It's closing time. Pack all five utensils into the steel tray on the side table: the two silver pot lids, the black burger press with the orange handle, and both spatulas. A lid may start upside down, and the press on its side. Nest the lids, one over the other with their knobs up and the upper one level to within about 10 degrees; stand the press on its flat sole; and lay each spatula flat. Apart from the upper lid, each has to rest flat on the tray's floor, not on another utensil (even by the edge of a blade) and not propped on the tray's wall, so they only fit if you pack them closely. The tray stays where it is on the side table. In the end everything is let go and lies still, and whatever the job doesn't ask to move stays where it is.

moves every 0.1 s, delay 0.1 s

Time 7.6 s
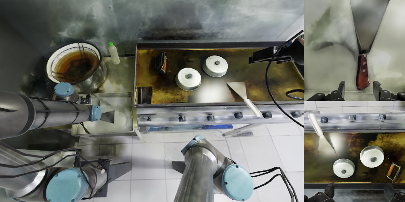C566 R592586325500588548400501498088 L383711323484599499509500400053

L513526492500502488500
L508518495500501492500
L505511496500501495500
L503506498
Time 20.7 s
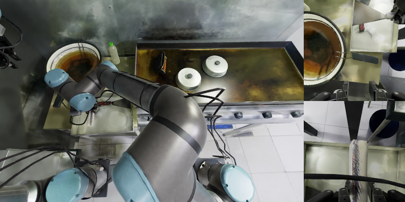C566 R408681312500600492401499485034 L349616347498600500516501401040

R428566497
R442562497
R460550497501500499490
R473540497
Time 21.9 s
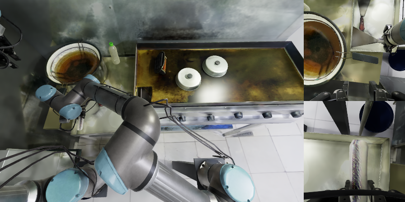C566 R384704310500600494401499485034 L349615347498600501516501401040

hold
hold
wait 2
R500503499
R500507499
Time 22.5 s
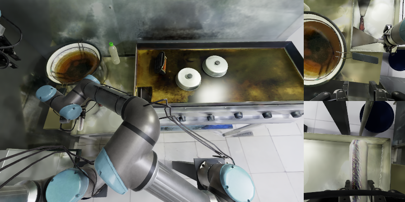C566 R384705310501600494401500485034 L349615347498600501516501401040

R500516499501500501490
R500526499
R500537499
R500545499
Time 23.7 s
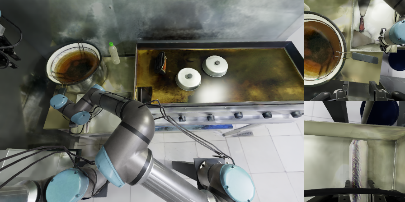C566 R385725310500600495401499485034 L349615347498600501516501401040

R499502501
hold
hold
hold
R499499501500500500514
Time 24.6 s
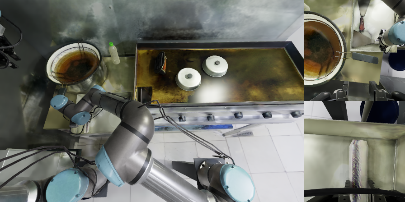C566 R384726310500600495401499485040 L349615347498600501516501401040

R501493500
R506482501
R511470503
R525455507
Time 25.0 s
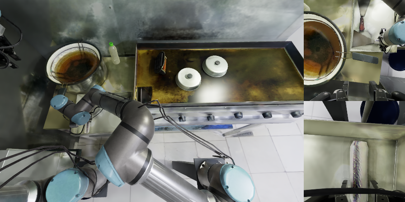C566 R385725310500600495401499485044 L349615347498600501516501401040

R539445510501501500500
R558439514
R573435517501502500500
R585435519
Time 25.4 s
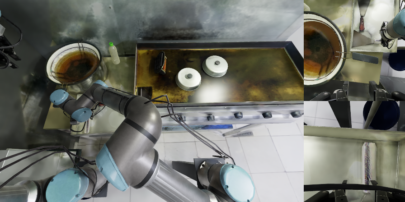C566 R393714312500600495401499486044 L349615347498600501516501401040

R593437519501502501500
R598439520
R601440520501502501500
R602442520501502500500
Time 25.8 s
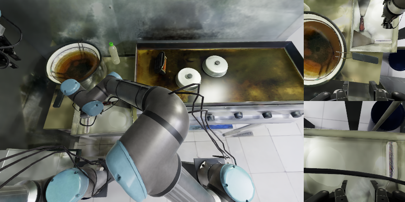C566 R414699317500600496401499487044 L349615347498600501516501401040

R603443520501503500500
R604444520
R604445520
R605449522501502500500
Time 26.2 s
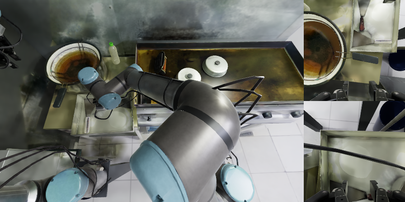C566 R439685323500600496401499489044 L349615347498600501516501401040

R606452523
R607458526501502500500
R608462529501502500500
R608468534501503500500
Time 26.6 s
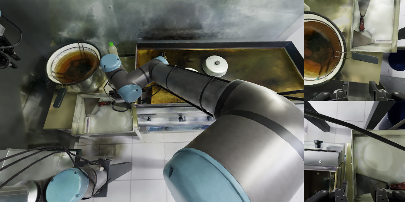C566 R464673329500600497400499491044 L349615347498600501516501401040

R609472537502503500500
R609476541
R608478543
R608481545501502500500
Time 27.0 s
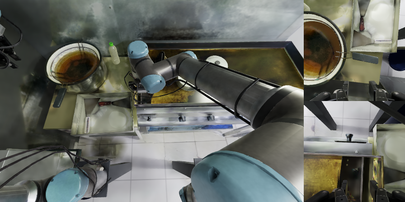C566 R490666339500600498400500493044 L349615347498600501516501401040

R608482546
R608484547501502500500
R608486547
R607489547501502500500
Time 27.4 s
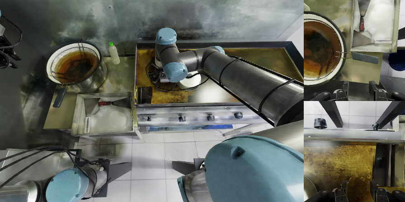C566 R516662351500600499400500495044 L349615347498600501516501401040

R607492548
R602499546501502500500
R597506544
R582513537501502500500
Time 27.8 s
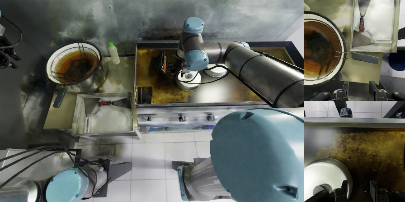C566 R541660363500600500400500496044 L349615347498600501516501401040

R569518531
R549519522
R534518515
R520513509
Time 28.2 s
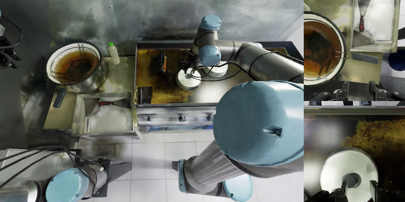C566 R558664371500600500400500497044 L349615347498600501516501401040

R511508505
R506504503
R503502501
hold
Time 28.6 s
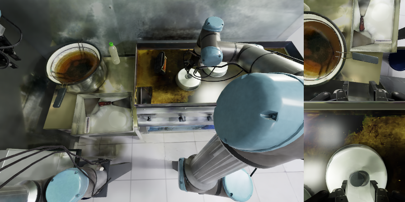C566 R562666373500600500400500498044 L349615347498600501516501401040

hold
hold
hold
hold
R499503500500500500514
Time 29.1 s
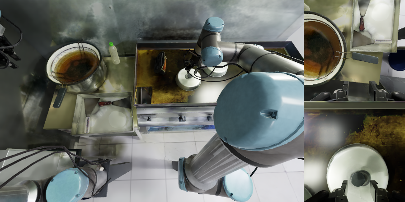C566 R562667373500600500400500498044 L349615347498600501516501401040

R499507500500501500514
R499515500499501500514
R499524500499501500514
R499528500
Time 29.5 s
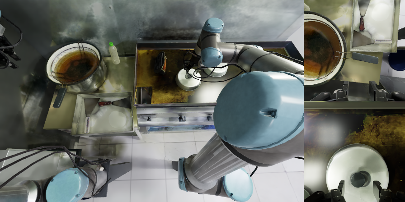C566 R562668373500600500400500498056 L349615347498600501516501401040

R499529500
R499524500
R499519500
R500512500
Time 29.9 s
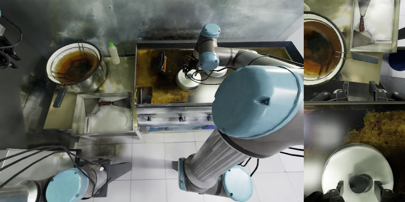C566 R562675373499600500400499498058 L349615347498600501516501401040

R500508500
R500504500
R500502500
hold
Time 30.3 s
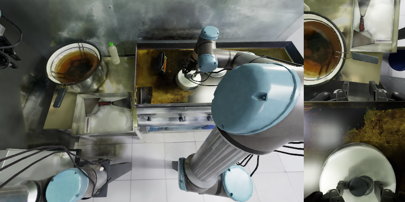C566 R562677373499600500400499498058 L349615347498600501516501401040

hold
hold
R500501500500500499460
R500500500500500499460
R500500500500500500460
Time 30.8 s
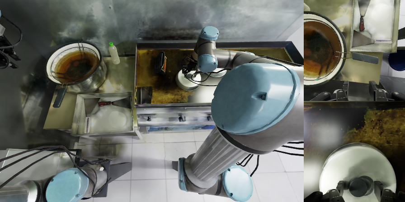C566 R562677373500600500400500498058 L349615347498600501516501401040

hold
R500500500500500500460
R500500500500500500468
R499497500500500500468
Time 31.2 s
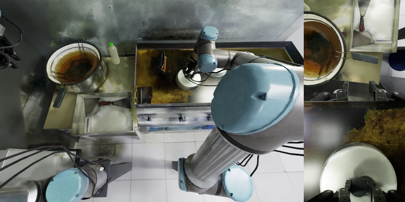C566 R562677373500600500400500498033 L349615347498600501516501401040

R499495499500500500468
R494489497
R490483495
R477475490
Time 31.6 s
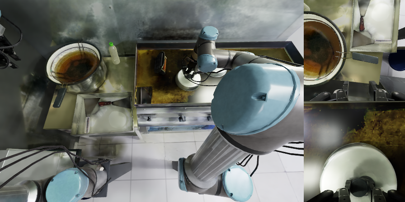C566 R562677372500600499400500498033 L349615347498600501516501401040

R466470484
R448468476
R435468469501499500490
R421469462
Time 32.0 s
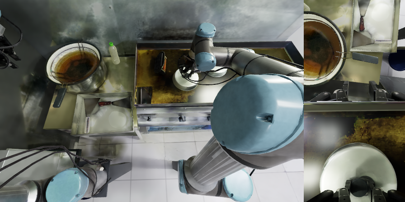C566 R554670369500600499400500498033 L349615347498600501516501401040

R412469457
R406471455500498500490
R402472454
R400475454
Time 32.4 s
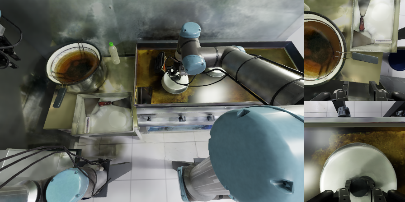C566 R534663359500600500400500497033 L349615347498600501516501401040

R398477455
R396479457
R395482458
R394485459501499500490
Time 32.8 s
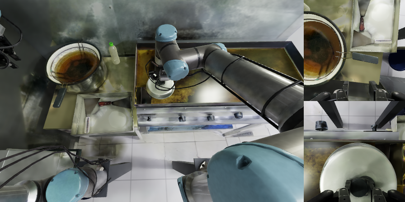C566 R509658348500600499400500496033 L349615347498600501516501401040

R393489459
R394493458
R394496456500498500490
R398503453
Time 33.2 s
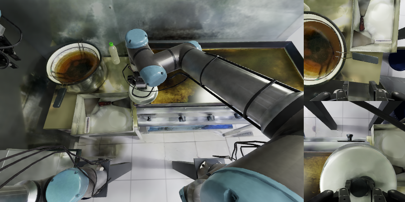C566 R484655338500600500400500496033 L349615347498600501516501401040

R401508451
R409522452
R416535453
R429554460
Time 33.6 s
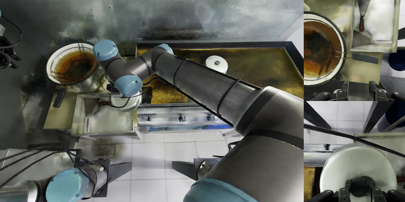C566 R460657326500600499400500494033 L349615347498600501516501401040

R441570466501499500490
R456581474
R468588480
R479582486
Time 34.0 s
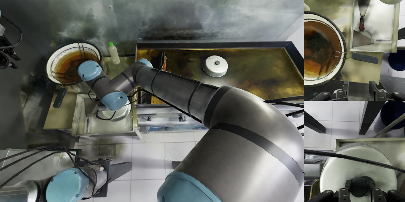C566 R445673318500600500400500494033 L349615347498600501516501401040

R487574491
R492557495
R496542497
R498527498
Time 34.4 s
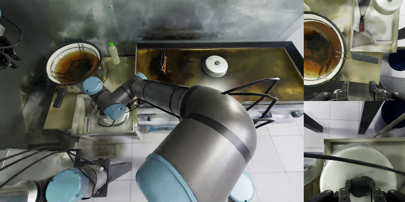C566 R441691315500600500400500494033 L349615347498600501516501401040

R499515499
R500508500
R500504500
hold
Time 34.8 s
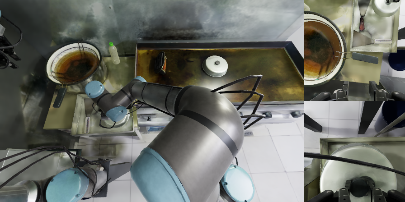C566 R441696315500600500400500494033 L349615347498600501516501401040

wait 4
R500503500500499500490
R500507499
R500517499
R500525499
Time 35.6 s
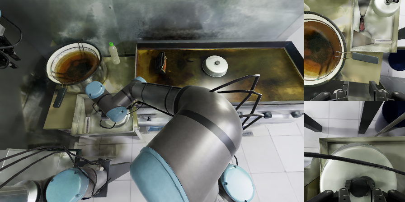C566 R441697315500600500400500493033 L349615347498600501516501401040

R500536499
R500543499
R500545500
R500545500
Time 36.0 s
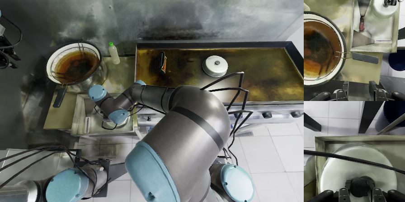C566 R441704315500600500400500493033 L349615347498600501516501401040

R500538500
R500531500
R500523500
R500516500
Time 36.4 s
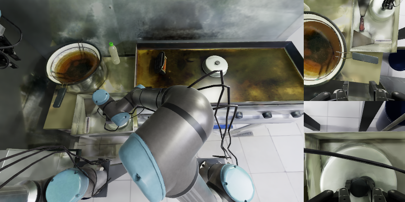C566 R441714315500600500400500493033 L349615347498600501516501401040

R500510500
R500506500
R500503500
hold
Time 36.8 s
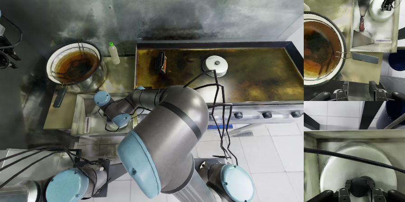C566 R441717315500600500400500493033 L349615347498600501516501401040

hold
hold
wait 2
R500499500500500501516
R500499500500500501516
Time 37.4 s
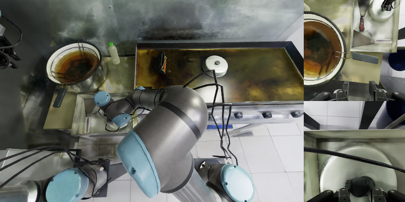C566 R441717314500600500400500493033 L349615347498600501516501401040

R500499500500500501516
R500498500500500500516
R500495501500500500514
R500492501
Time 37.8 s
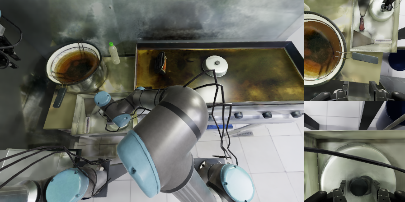C566 R441718314500600500400500493049 L349615347498600501516501401040

R501480501
R502470502500500501500
R507452506500501504500
R511438509500501506500
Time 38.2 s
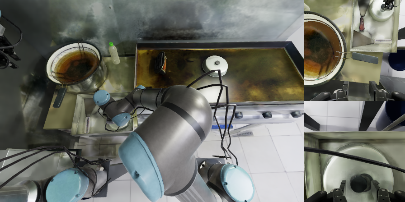C566 R441713315500600500400500493049 L349615347498600501516501401040

R521425514500502508500
R529416520500503510500
R540413526500504512500
R547413531500504514500
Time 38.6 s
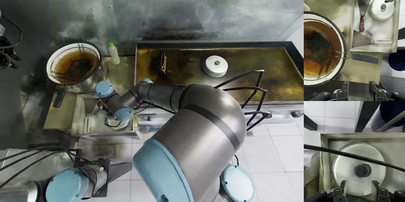C566 R445697318493600500400493494049 L349615347498600501516501401040

R555418537500504514500
R559423541500504515500
R565434548501504515500
R568444554501504515500
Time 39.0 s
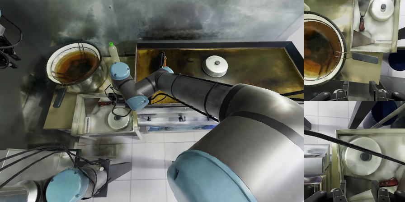C566 R458676327481598500402481498049 L349615347498600501516501401040

R572458561501504515500
R574469566500504515500
R576477571500504515500
R577483575500505515500
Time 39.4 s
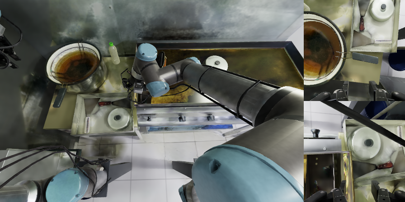C566 R474665342469595501405469501049 L349615347498600501516501401040

R577485577500505515500
R577486580501505515500
R577489580500504515500
R576491581500504515500
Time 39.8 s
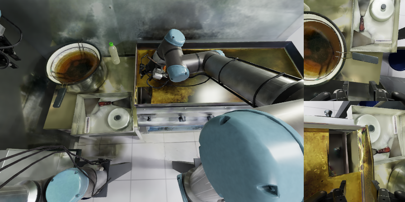C566 R492661360457590503410457504049 L349615347498600501516501401040

R574494581500504514500
R572496582500504514500
R564502578500504513500
R556507574500504512500
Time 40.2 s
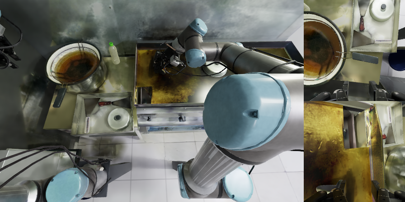C566 R510659380447585504416447507049 L349615347498600501516501401040

R542513562500503510500
R530517552500503508500
R518517537500502506500
R509517526500501504500
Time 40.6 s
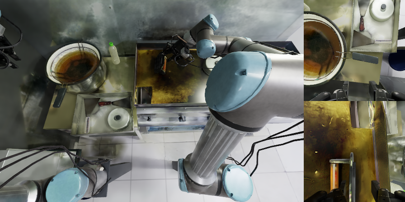C566 R520661396440579506421439509049 L349615347498600501516501401040

R504512516
R501509509
R500505505
R500504503
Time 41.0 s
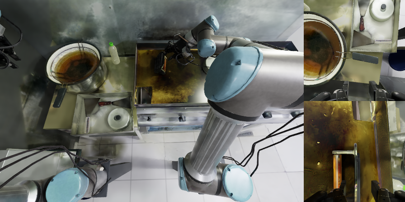C566 R522664401438578507423437510049 L349615347498600501516501401040

R500503501
R500502501
hold
hold
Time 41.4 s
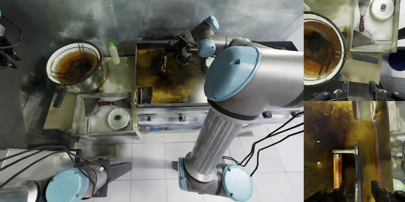C566 R522664401437578507423437510049 L349615347498600501516501401040

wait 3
R498503500
R495506500
R490512501
R484518501501500500500
R482521501
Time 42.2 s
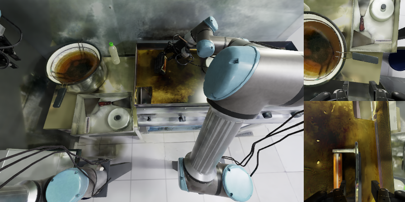C566 R521666402437578507423437510049 L349615347498600501516501401040

R481523501
R484519501
R487515501
R491510500
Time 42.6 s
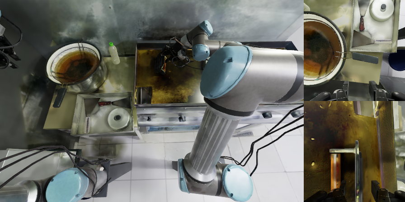C566 R517670402437578507423437509049 L349615347498600501516501401040

R494506500
R497503500
R498501499
hold
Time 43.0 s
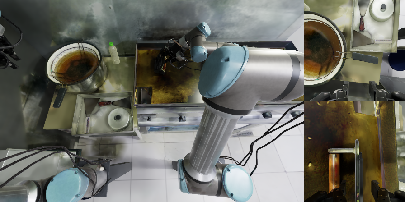C566 R516672402437578507423437509049 L349615347498600501516501401040

hold
hold
R499500500500500500460 L504500499500500500512
R500500500500500500460 L508500499500500500512
R500499500500500500460 L522500498501501499512
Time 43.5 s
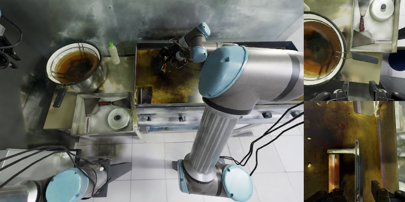C566 R515672402437578507423437509049 L349615347498600500516501401040

L535500497503502499512
R500499500500500500464 L557501496506505498505
R500500500500500500480 L574502496509508498500
R500500500500500499486 L592505496513511497500
